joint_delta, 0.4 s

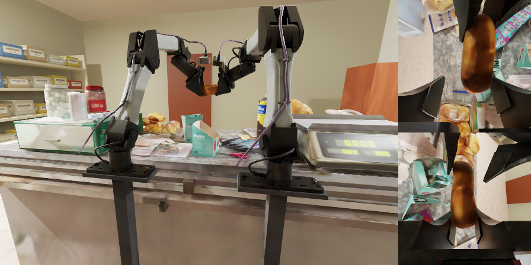R joints 11 101 91 -35 -54 -79, 426 -26 245, 25 88 -41, 81 4 58, 31. L joints -10 118 128 -73 46 75, 440 52 244, 17 -76 -63, -97 -1 -25, 87. Camera -476 -106 243, 96 18 -22, 18 -98 0

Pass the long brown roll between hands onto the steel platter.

R500499495527503505493 L499496494495502498501
